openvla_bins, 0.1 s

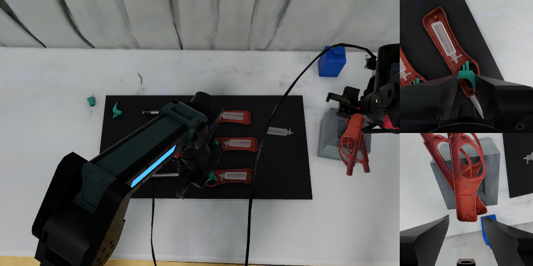R 331 -39 777, 14 5 99, -94 -31 15, 46. L 19 90 842, 25 46 85, -47 82 -31, 23. Camera 853, -2 -37 -93

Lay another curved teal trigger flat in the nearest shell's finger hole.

128 128 128 128 128 128 143 128 129 130 128 128 128 36
